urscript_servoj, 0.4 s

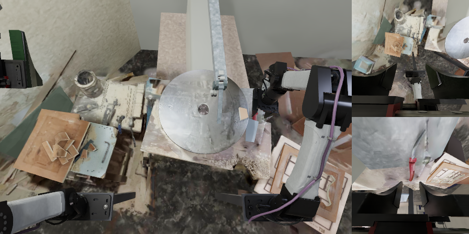R joints -8 145 84 -29 1 1, 368 -362 259, 0 -1 -100, -16 -99 1, 50. L joints 11 85 111 -87 6 10, 275 352 733, 49 0 -87, -2 -100 -1, 87. Camera 61 16 1135, 31 -1 -95, 1 -100 1
servoj([-0.1374, 2.5370, 1.4692, -0.5026, 0.0095, 0.0206]) # right
rq_move(108) # right
servoj([0.1944, 1.4854, 1.9392, -1.5226, 0.0991, 0.1832]) # left
rq_move(0) # left

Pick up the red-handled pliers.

servoj([-0.1365, 2.5443, 1.4794, -0.5268, 0.0028, 0.0229]) # right
rq_move(109) # right
